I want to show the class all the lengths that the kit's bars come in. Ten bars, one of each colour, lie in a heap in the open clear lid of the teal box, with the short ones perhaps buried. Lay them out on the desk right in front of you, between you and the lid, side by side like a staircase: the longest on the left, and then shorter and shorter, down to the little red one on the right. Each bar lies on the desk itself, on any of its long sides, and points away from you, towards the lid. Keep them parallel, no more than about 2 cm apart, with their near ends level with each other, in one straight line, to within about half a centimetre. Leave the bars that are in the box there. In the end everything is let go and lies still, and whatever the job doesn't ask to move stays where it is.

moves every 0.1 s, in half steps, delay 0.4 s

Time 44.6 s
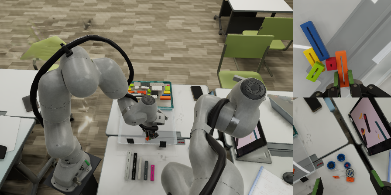C548 R588682392516588545593502463088e521638258 L503776417502600502569500427017e439619390

L498454499
L498442495
L498438490
L500446480
L501456474
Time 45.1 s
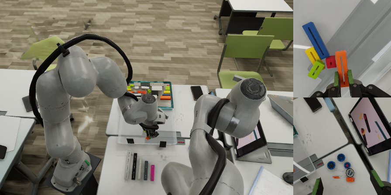C548 R588682392516588545593502463088e521638258 L504772417502600502569500427017e436618389

L502478481
L501494494
hold
hold
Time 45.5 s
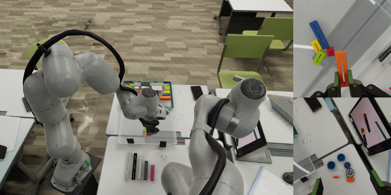C548 R588682392516588545593502463088e521638258 L504761415502600502568500427017e427613384

hold
hold
L504500476500490500490
L510500449500480500490
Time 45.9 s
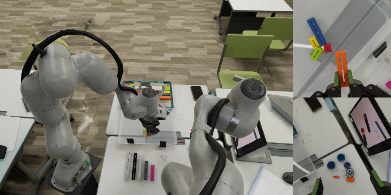C548 R588682392516588545593502463088e521638258 L504759413501600502569500427017e425613383

L518500412499468502490
L521496395500460500490
L521498385499456502490
L521498380499454502490
L523504381499452502490
